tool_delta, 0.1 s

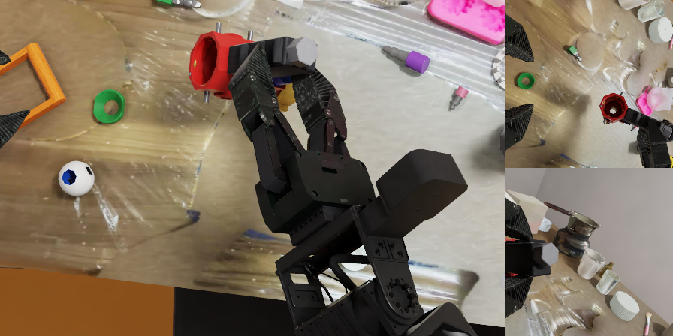R -167 730 164, -31 32 89, 61 79 -7, 40. L -417 716 146, 52 83 22, 41 -1 -91, 54. Camera 901, -25 96 9, 97 25 0

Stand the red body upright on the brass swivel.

R504504496509500515460 L500500500500500500501
